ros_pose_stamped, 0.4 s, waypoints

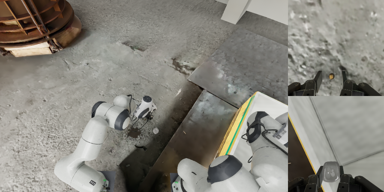R 217 -669 409, 0 0 -100, -83 -56 0, 34. L 549 -25 9, 0 0 -100, -26 -97 0, 41. Camera -111 -2 1353, 57 0 -82, 2 -100 2
right_pose: {position: {x: 0.2169, y: -0.6687, z: 0.4091}, orientation: {x: 0.883, y: -0.470, z: -0.002, w: 0.001}}
right_gripper: {position: 0.0337}
left_pose: {position: {x: 0.5489, y: -0.0249, z: 0.0094}, orientation: {x: -0.992, y: 0.129, z: 0.000, w: 0.001}}
left_gripper: {position: 0.0413}

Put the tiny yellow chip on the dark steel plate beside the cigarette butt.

right_pose: {position: {x: 0.2169, y: -0.6694, z: 0.4085}, orientation: {x: 0.882, y: -0.471, z: -0.002, w: 0.001}}
right_gripper: {position: 0.0000}
left_pose: {position: {x: 0.5481, y: -0.0244, z: 0.0104}, orientation: {x: -0.992, y: 0.130, z: 0.000, w: 0.003}}
left_gripper: {position: 0.0015}
